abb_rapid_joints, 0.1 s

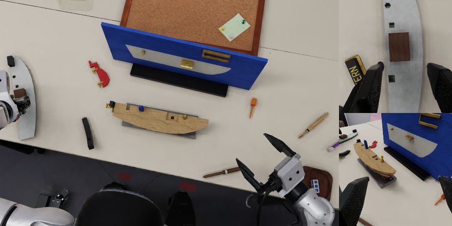R joints 0 -104 46 -7 90 -51 47, 244 -209 165, 61 77 -18, 78 -62 1, 81. L joints -25 91 -36 13 -112 39 16, 271 382 56, 47 18 -87, 37 -93 1, 47. Camera 82 -54 940, 26 5 -96, 20 -98 0
T_ROB_R: MoveAbsJ [0.4,-104.3,46.2,-7.1,90.5,-51.0,46.7], vmax, fine, tool0;
T_ROB_R: g_MoveTo 80.6;
T_ROB_L: MoveAbsJ [-25.5,91.2,-35.7,13.3,-112.2,39.3,16.4], vmax, fine, tool0;
T_ROB_L: g_MoveTo 47.3;

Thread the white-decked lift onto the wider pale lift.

T_ROB_R: MoveAbsJ [1.6,-104.9,47.2,-7.1,91.0,-52.0,46.6], vmax, fine, tool0;
T_ROB_R: g_MoveTo 81.5;
T_ROB_L: MoveAbsJ [-25.0,89.5,-30.9,15.0,-112.4,42.5,19.7], vmax, fine, tool0;
T_ROB_L: g_MoveTo 47.2;
